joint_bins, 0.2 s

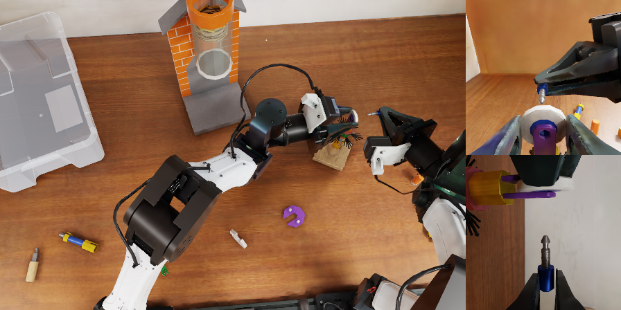R joints -31 76 32 21 -49 -104, 364 -312 190, 90 35 -25, 26 3 96, 10. L joints -44 129 80 51 40 0, 362 -236 191, 12 -99 3, -99 -12 -1, 31. Camera 23 29 893, 37 -3 -93, -8 -100 0

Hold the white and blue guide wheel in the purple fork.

128 128 128 128 128 128 0 129 128 132 120 134 131 73
